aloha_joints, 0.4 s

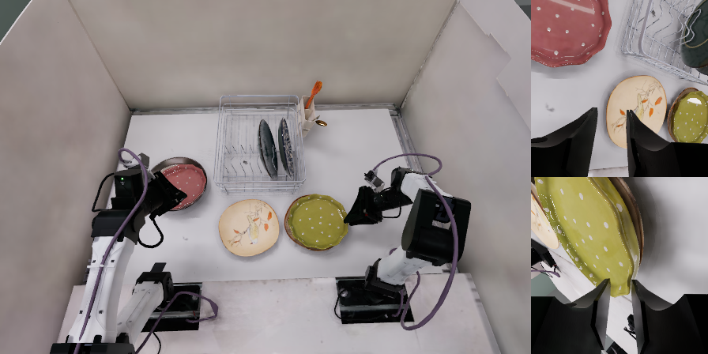R joints -19 91 48 -54 -41 -10, 211 -266 71, 13 65 -75, -16 -74 -66, 23. L joints -2 47 49 -44 11 -32, 239 250 212, 72 -21 -66, 21 -83 51, 29. Camera -163 12 968, 52 -1 -86, -3 -100 -1
[-0.032, 0.818, 0.858, -0.766, 0.188, -0.559, 0.32, -0.332, 1.594, 0.839, -0.941, -0.712, -0.175, 0.25]

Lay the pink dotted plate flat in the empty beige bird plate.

[-0.013, 0.842, 0.735, -0.745, -0.002, -1.235, 0.31, -0.157, 1.313, 0.909, -0.853, -0.495, -0.222, 0.24]
